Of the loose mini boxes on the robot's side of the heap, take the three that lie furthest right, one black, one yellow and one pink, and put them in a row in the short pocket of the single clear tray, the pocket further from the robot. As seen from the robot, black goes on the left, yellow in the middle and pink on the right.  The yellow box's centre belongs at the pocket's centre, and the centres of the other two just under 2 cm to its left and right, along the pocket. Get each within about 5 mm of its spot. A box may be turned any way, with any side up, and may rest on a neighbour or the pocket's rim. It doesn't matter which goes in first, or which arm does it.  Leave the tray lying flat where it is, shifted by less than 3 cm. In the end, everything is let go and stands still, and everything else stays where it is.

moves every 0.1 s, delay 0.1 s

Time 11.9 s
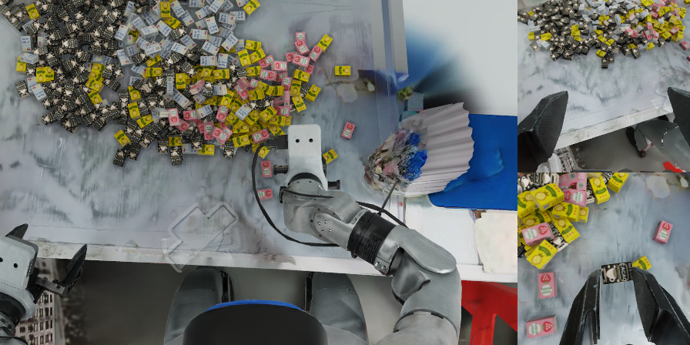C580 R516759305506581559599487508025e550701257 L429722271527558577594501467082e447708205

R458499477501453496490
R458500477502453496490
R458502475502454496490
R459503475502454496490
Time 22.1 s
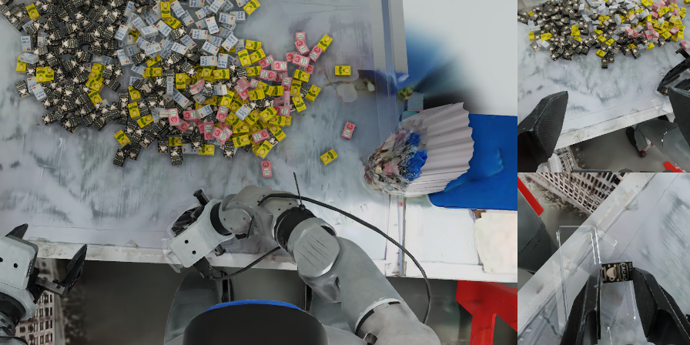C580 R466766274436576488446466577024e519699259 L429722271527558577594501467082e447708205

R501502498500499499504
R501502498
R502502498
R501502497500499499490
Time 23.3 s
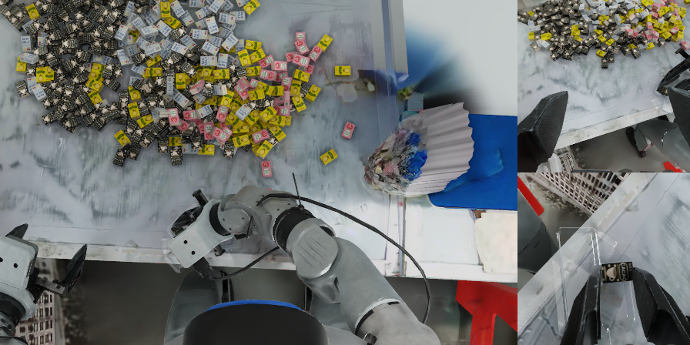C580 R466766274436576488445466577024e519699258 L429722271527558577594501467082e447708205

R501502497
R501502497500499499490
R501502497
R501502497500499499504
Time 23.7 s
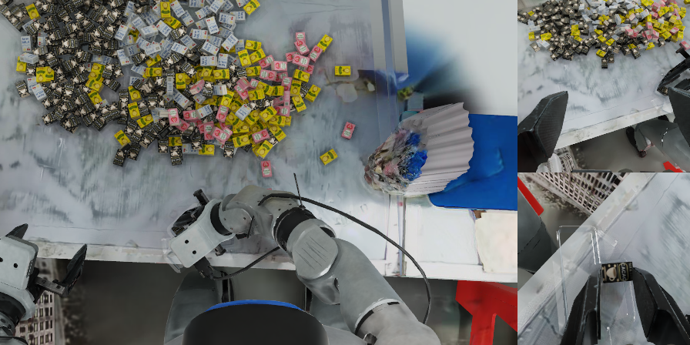C580 R466766274436576488445466577024e519699258 L429722271527558577594501467082e447708205

R502502498
R501502498
R501502499
R501502499
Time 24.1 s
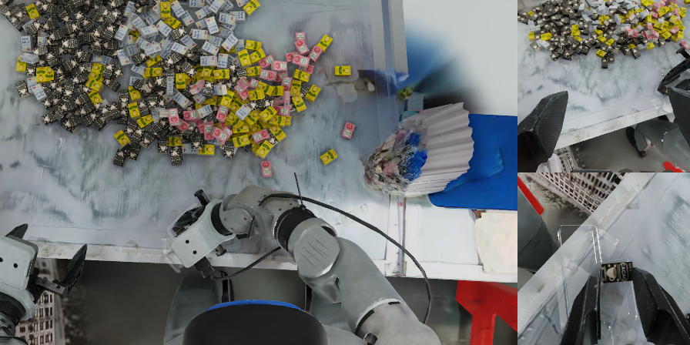C580 R467767274436576488446466577024e519699259 L429722271527558577594501467082e447708205

R500501498500499499490
R501502498500499499504
R501502497
R501502498
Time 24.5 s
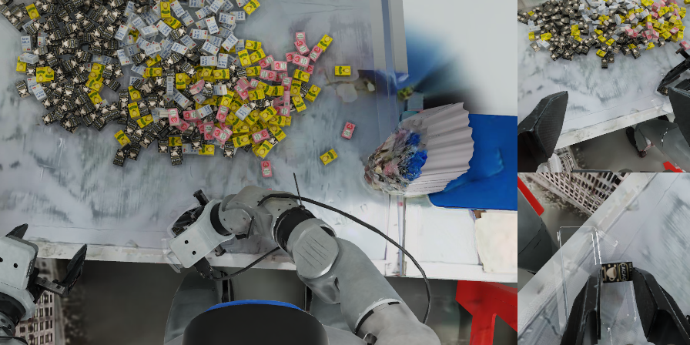C580 R466766274436576488445466577024e519699259 L429722271527558577594501467082e447708205

R501502498
R502502499502500498500
R502502500503500498500
R500502496503499498500e509496509
R498503495503499498500
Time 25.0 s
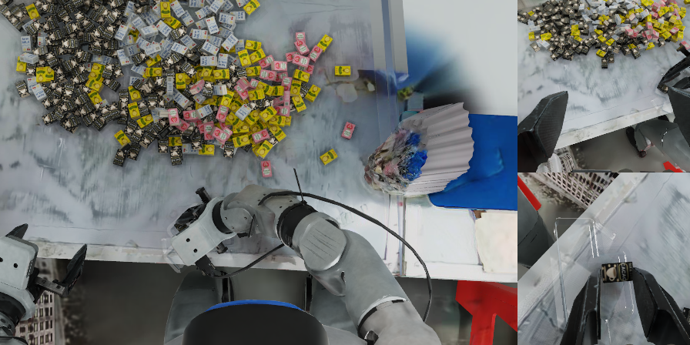C580 R467767275437577491446465577024e521698261 L429722271527558577594501467082e447708205

R500502497
R501502499
R501501498
R500501499
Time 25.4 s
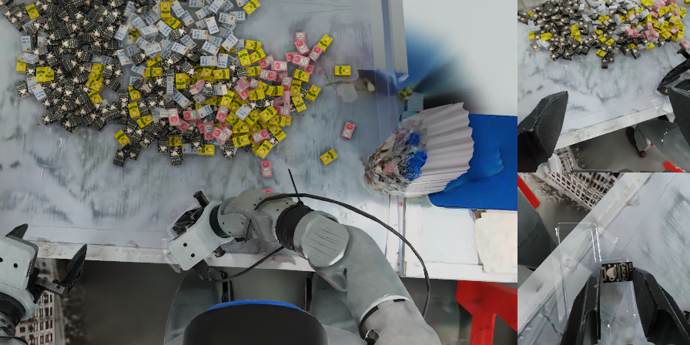C580 R467767274438578492446464576024e522697262 L429722271527558577594501467082e447708205

hold
hold
hold
hold
hold
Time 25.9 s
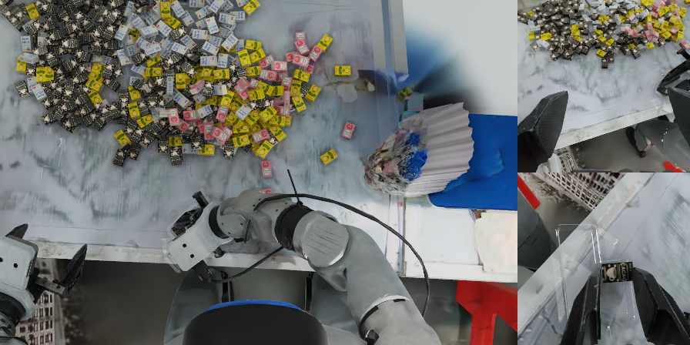C580 R466767274438578492445464576024e522697262 L429722271527558577594501467082e447708205

hold
hold
R500501499500500500514
R500501499500500500508
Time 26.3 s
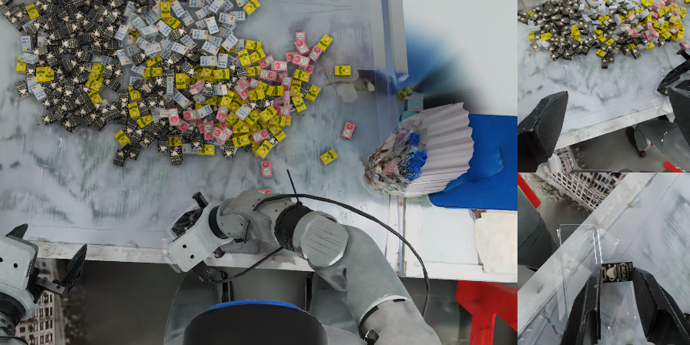C580 R466767274438578492445464575024e522697262 L429722271527558577594501467082e447708205

hold
hold
hold
hold
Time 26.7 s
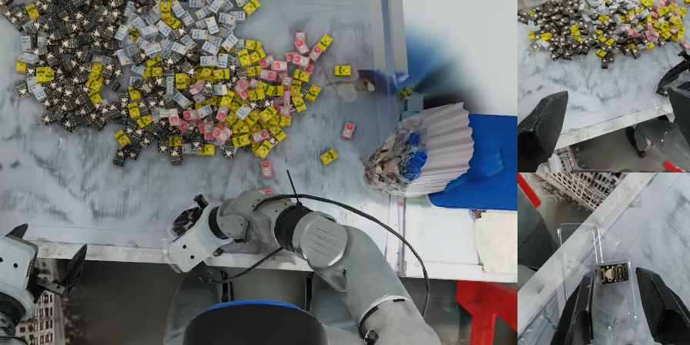C580 R467767274438578492445464575032e522697262 L429722271527558577594501467082e447708205

hold
R500499500500500500507
R500498500500500500507
R501497501
R501497502
R501494502
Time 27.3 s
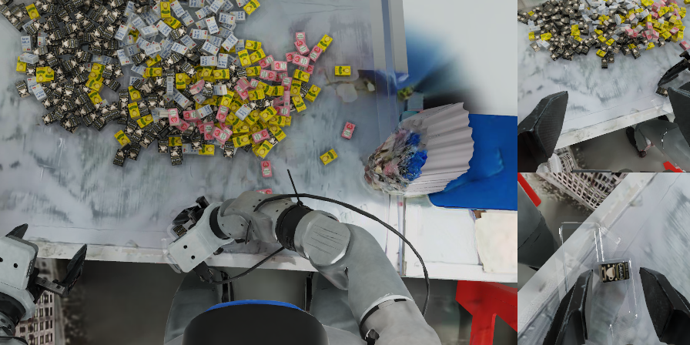C580 R467767274439578492444464575038e523697263 L429722271527558577594501467082e447708205

R502492502
R507488503500504500500
R510485504499507500500
R518483506498515498508
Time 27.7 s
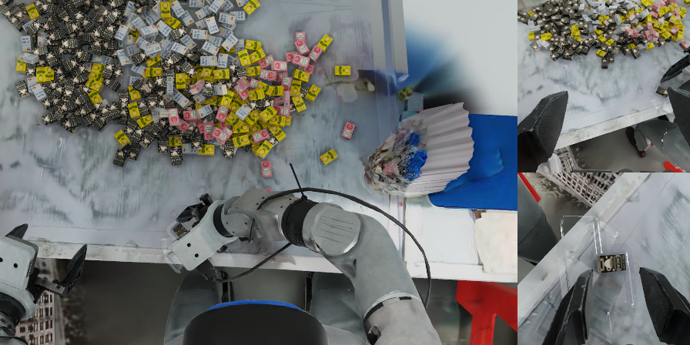C580 R470765275439579494445464576038e527694266 L429722271527558577594501467082e447708205

R528484513498524495508
R541487519497535492500
R548489523496542490500
R551490524494545490500
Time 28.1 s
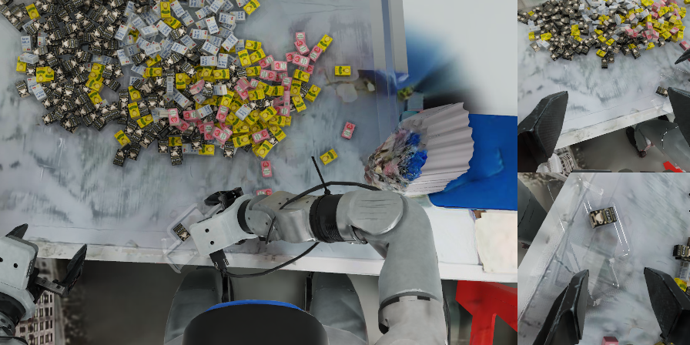C580 R482761281447584511469468590046e538689271 L429722271527558577594501467082e447708205

R552491525493545490500
R556492526491546490500
R556492527490546491500
R557495527489547493500
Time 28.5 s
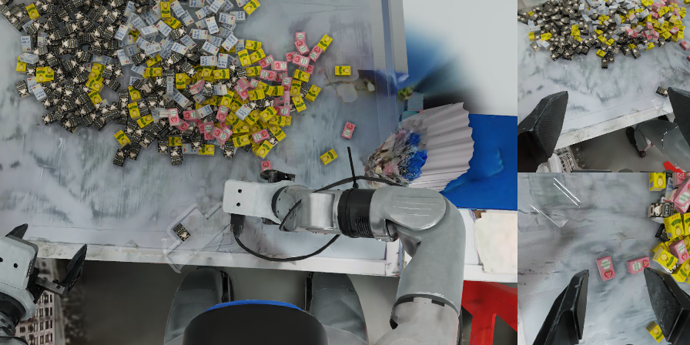C580 R502759291471591528517476596046e547686271 L429722271527558577594501467082e447708205

R557498528488546495500
R554502527489543496500
R549503525490538498500
R536503518493528499500
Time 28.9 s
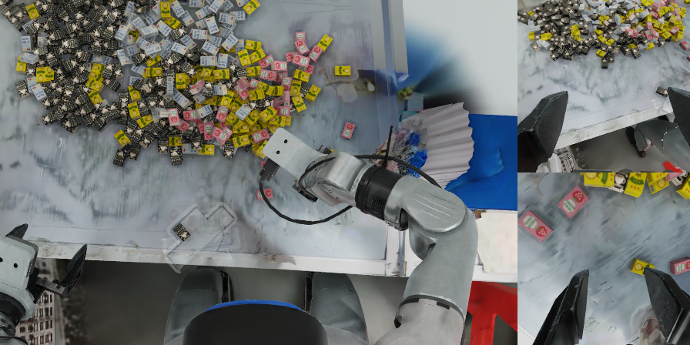C580 R520760300493597525562484577046e550686270 L429722271527558577594501467082e447708205

R525501514495520500500
R512499509498510501500
R505497507499505501500
R502495506
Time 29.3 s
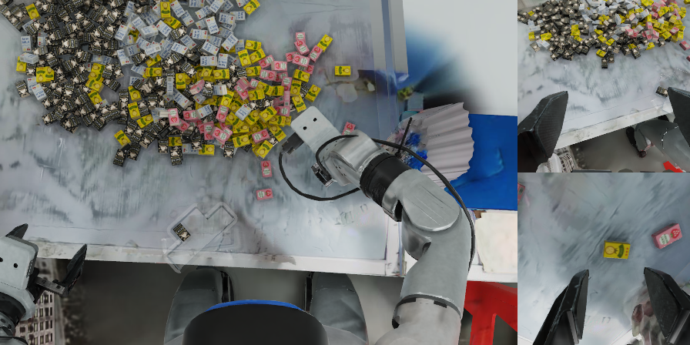C580 R528762304499598519576488563046e548686271 L429722271527558577594501467082e447708205

R501495506
R500495505
R500495505
R500495505
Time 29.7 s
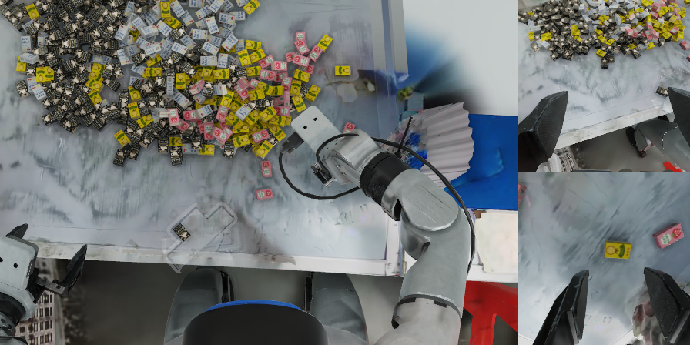C580 R528762304499598519577489563046e548686271 L429722271527558577594501467082e447708205

R501495505
R501495505
R501495505
R501495506
R501495506
R501496504
R499496503
R500496503
R500497503
R500497504
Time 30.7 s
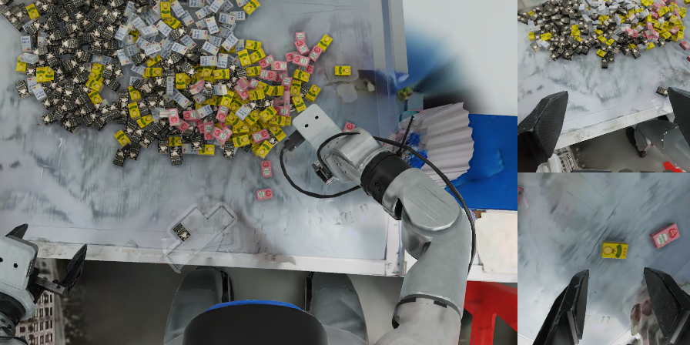C580 R528761304499598519577488562046e548686271 L429722271527558577594501467082e447708205

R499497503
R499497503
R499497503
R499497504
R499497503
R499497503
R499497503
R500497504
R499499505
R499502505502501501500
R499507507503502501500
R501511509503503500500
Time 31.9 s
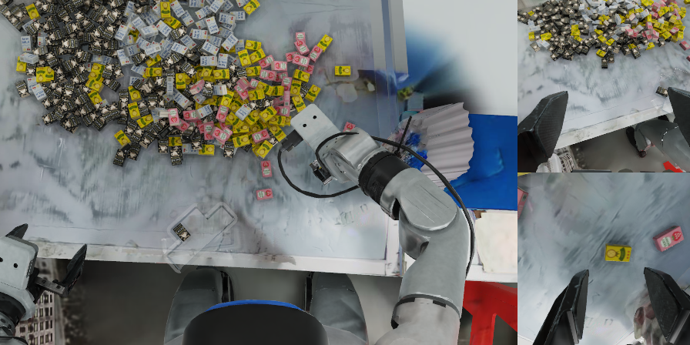C580 R527762304498598519578490562046e547686271 L429722271527558577594501467082e447708205

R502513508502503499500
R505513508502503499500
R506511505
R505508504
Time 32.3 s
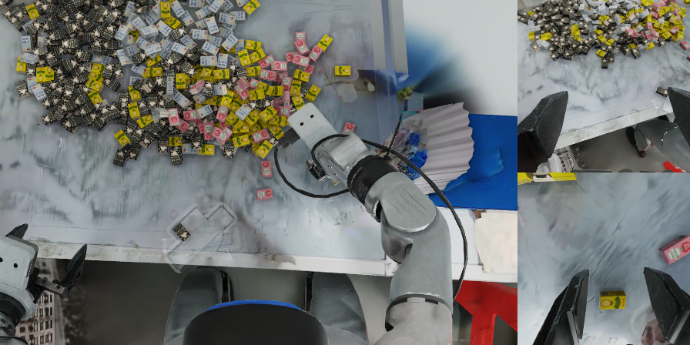C580 R526767306498598521580489559046e542689270 L429722271527558577594501467082e447708205

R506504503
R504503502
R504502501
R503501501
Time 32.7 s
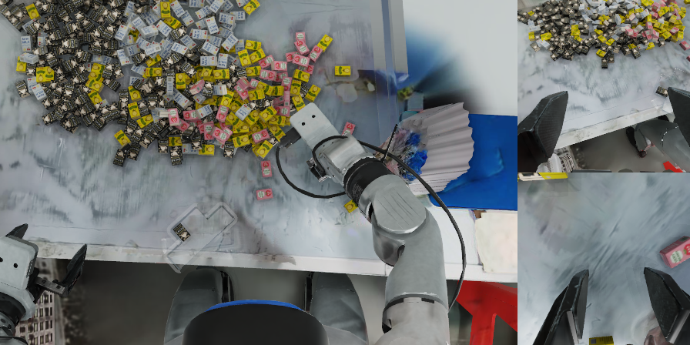C580 R526769307498598522580489558046e540691270 L429722271527558577594501467082e447708205

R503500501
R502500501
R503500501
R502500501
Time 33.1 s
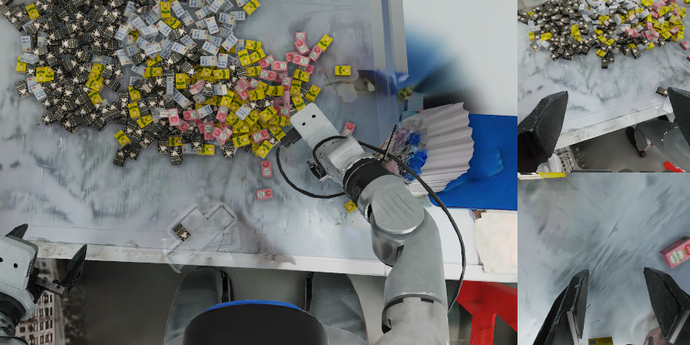C580 R527769307498598522580489558046e540691270 L429722271527558577594501467082e447708205

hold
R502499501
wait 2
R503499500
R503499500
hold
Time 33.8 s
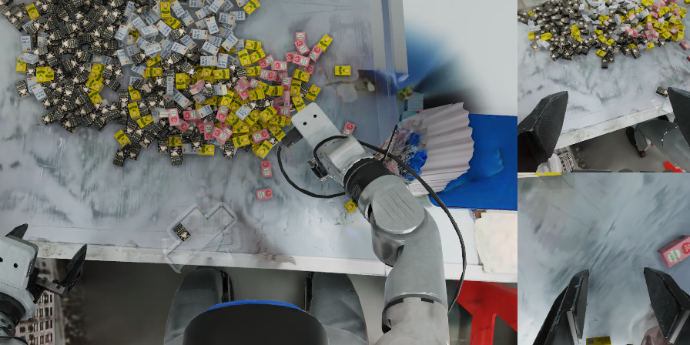C580 R527769307499598522580488558046e540691270 L429722271527558577594501467082e447708205

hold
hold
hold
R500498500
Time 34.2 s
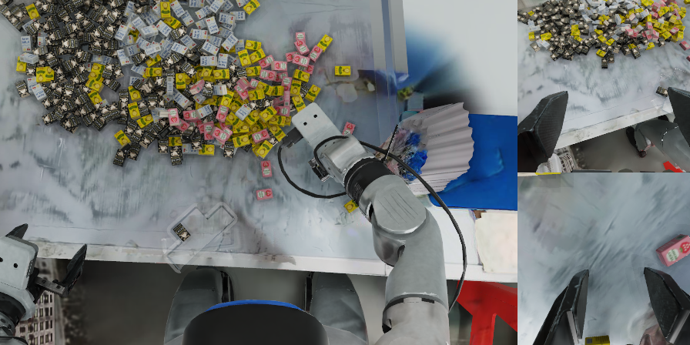C580 R528769307499598522580488559046e540691270 L429722271527558577594501467082e447708205

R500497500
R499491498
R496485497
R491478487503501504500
